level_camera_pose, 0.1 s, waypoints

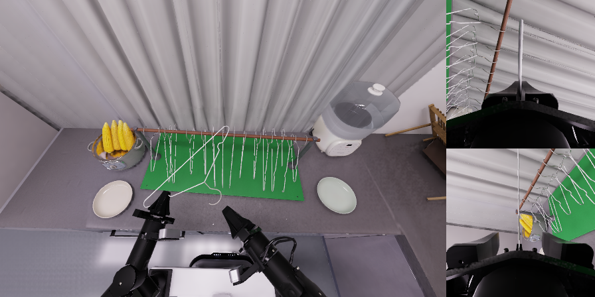R 21 448 70, -62 21 75, 31 95 -1, 60. L -194 515 140, 24 -7 97, -32 -95 1, 2. Camera 865, 0 85 53, 100 0 0
R505612267438521575531595499060 L452629285524493597468405501002

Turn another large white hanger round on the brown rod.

R505612268437521575531595499060 L451628285523492597467406500000
